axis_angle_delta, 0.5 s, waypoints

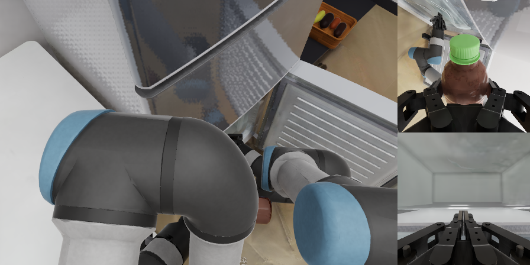R 554 -416 -430, 96 -2 -26, 2 100 0, 1. L 320 -99 -5, 14 -86 -49, 33 -42 84, 60. Camera 187 59 757, 33 -33 -89, -71 -71 0

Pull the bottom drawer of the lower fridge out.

right rotation: 0.75 0.67 -0.04 0.1; gripper: 0.0
left position: -0.3 -0.2 -0.4; rotation: -0.28 0.94 -0.19 0.7; gripper: 2.0
